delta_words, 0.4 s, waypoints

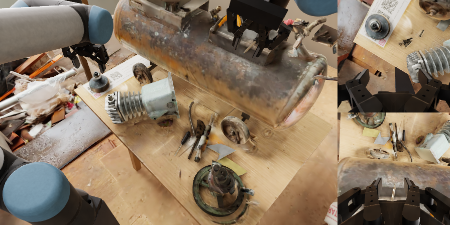R 179 346 465, -2 98 17, -84 -11 53, 40. L -268 539 616, 1 100 -1, 97 -1 -25, 85. Camera 729, -1 79 62, 100 1 0

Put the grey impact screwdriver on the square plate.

R left 34 down 143 near 41 tipaway 6 ccw 6 tipleft 5 open 1 L right 0 tipaway 0 open 1
